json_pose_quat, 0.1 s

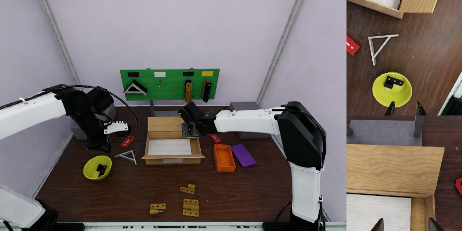R 391 -82 117, 67 9 -74, 10 -99 -4, 51. L 228 243 189, 8 -17 -98, -95 -32 -2, 24. Camera -162 2 664, 77 0 -63, 0 -100 0
{"right": {"position": [0.391, -0.082, 0.117], "rotation": [0.036, -0.931, -0.037, -0.362], "gripper": 0.051}, "left": {"position": [0.228, 0.243, 0.189], "rotation": [0.044, 0.809, -0.580, 0.081], "gripper": 0.024}}

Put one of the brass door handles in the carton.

{"right": {"position": [0.419, -0.079, 0.160], "rotation": [0.041, -0.870, -0.027, -0.490], "gripper": 0.047}, "left": {"position": [0.229, 0.243, 0.189], "rotation": [0.044, 0.810, -0.579, 0.082]}}
